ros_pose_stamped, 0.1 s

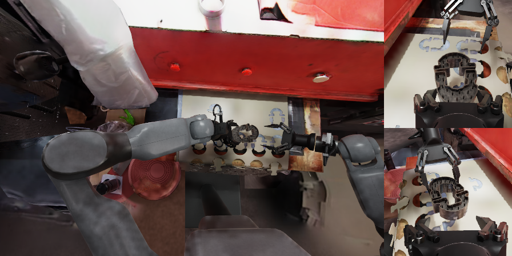R 387 -201 150, 21 76 -62, 96 -26 0, 89. L 398 -93 129, 3 -70 -71, -100 -4 0, 78. Camera 311 128 886, 16 0 -99, -1 -100 0
right_pose: {position: {x: 0.3871, y: -0.2012, z: 0.1499}, orientation: {x: -0.714, y: -0.547, z: -0.348, w: 0.264}}
right_gripper: {position: 0.0894}
left_pose: {position: {x: 0.3978, y: -0.0926, z: 0.1286}, orientation: {x: 0.667, y: -0.641, z: 0.274, w: 0.263}}
left_gripper: {position: 0.0783}

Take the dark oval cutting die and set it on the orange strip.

right_pose: {position: {x: 0.3891, y: -0.1853, z: 0.1427}, orientation: {x: -0.713, y: -0.548, z: -0.347, w: 0.265}}
left_pose: {position: {x: 0.3978, y: -0.0926, z: 0.1286}, orientation: {x: 0.667, y: -0.641, z: 0.274, w: 0.264}}
left_gripper: {position: 0.0376}
